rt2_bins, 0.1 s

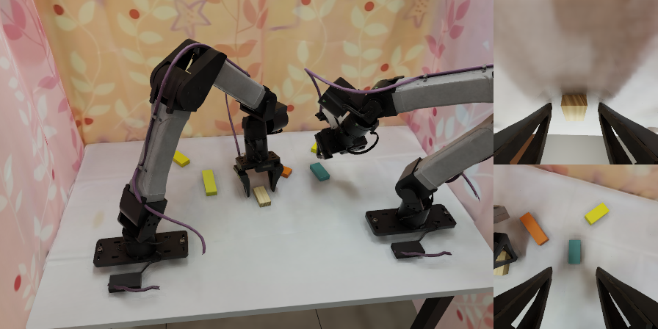R 192 -165 102, 48 13 -87, 25 -97 0, 60. L 162 21 19, -33 -5 -94, 16 -99 0, 62. Camera -571 159 731, 76 -11 -64, -14 -99 0

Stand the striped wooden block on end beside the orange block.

0 128 128 128 128 128 128 85 128 128 130 128 128 126 195
